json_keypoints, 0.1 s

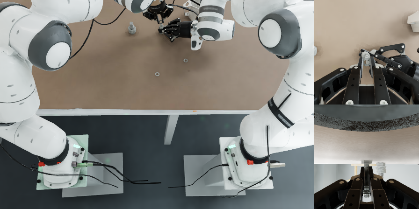R 558 -33 24, 33 85 -41, -93 36 -1, 10. L 554 -27 94, 15 -17 -98, 6 -98 18, 18. Camera -219 6 985, 37 -2 -93, 0 -100 2
{"right": {"points": [517.7, -135.0, 73.6, 571.5, -38.5, 24.4, 543.8, -27.7, 24.2]}, "left": {"points": [536.0, -6.7, 210.7, 554.7, -45.4, 97.0, 552.4, -7.9, 90.3]}}

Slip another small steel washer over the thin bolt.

{"right": {"points": [516.7, -135.4, 70.4, 565.1, -37.6, 19.3, 546.4, -30.5, 19.2]}, "left": {"points": [536.4, -7.8, 197.7, 555.0, -38.3, 82.7, 553.8, -18.2, 79.0]}}
